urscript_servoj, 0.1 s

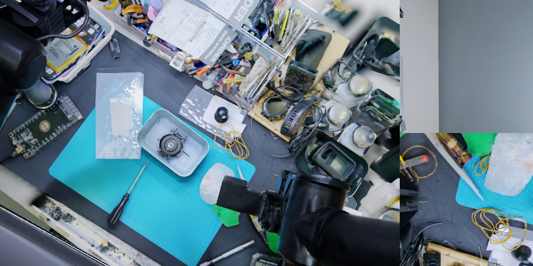R joints -91 -34 149 -116 -49 40 -22, 348 -210 24, 38 9 -92, 89 21 39, 14. L joints 0 10 0 -117 10 43 -6, 558 228 230, 94 -15 -30, -15 -99 2, 107. Camera 214 -90 1010, 14 8 -99, 49 -87 0
servoj([-1.5825, -0.5881, 2.5968, -2.0329, -0.8591, 0.6922, -0.3761]) # right
rq_move(221) # right
servoj([0.0072, 0.1671, 0.0081, -2.0383, 0.1726, 0.7437, -0.0965]) # left
rq_move(0) # left

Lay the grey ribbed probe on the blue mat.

servoj([-1.5838, -0.5797, 2.5904, -2.0241, -0.8630, 0.6890, -0.3601]) # right
rq_move(225) # right
